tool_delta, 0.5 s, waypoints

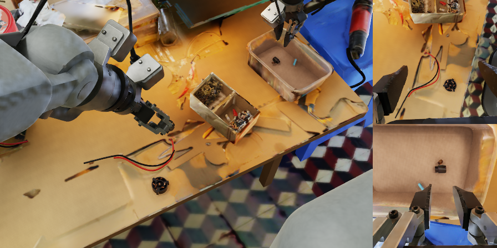R 248 759 749, 6 100 4, -60 1 80, 28. L -56 619 420, 32 88 34, 73 0 -69, 79. Camera 845, 0 84 54, 100 0 0

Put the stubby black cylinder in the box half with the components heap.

R508500560500500501501 L500500500500500500501
